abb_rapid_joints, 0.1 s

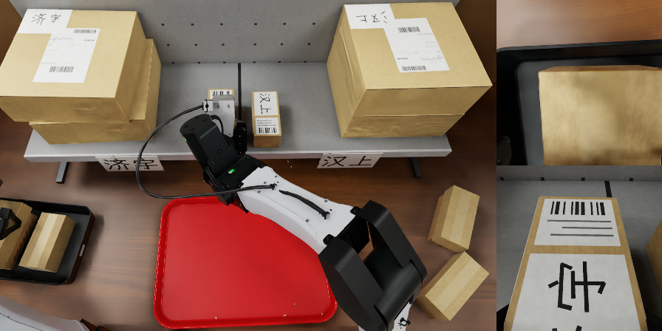R joints 43 115 83 -1 36 21, 463 57 187, 88 4 -47, 4 -100 -2, 60. L joints 57 118 87 -51 13 62, 266 573 72, 26 -2 -97, -12 -99 -1, 93. Camera 51 0 784, 46 -1 -89, 1 -100 1
T_ROB_R: MoveAbsJ [43.3,115.3,82.8,-1.5,36.1,21.3], vmax, fine, tool0;
T_ROB_R: g_MoveTo 60.2;
T_ROB_L: MoveAbsJ [56.9,118.3,87.1,-51.2,12.5,62.1], vmax, fine, tool0;
T_ROB_L: g_MoveTo 92.7;

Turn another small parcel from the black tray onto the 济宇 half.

T_ROB_R: MoveAbsJ [44.6,112.4,79.3,-3.5,37.2,22.3], vmax, fine, tool0;
T_ROB_R: g_MoveTo 77.8;
T_ROB_L: MoveAbsJ [55.6,118.5,84.7,-49.3,12.4,60.2], vmax, fine, tool0;
T_ROB_L: g_MoveTo 93.2;
